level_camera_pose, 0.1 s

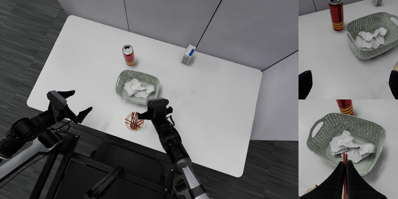R -2 746 150, -32 64 70, 95 22 23, 2. L -289 718 152, 53 62 58, 75 -1 -67, 99. Camera 945, 0 98 22, 100 0 0
R500687287468564570595522523002 L428680288553562558575499433099

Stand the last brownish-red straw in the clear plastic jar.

R494682288461553576592524531000 L428680288553562558575499433100
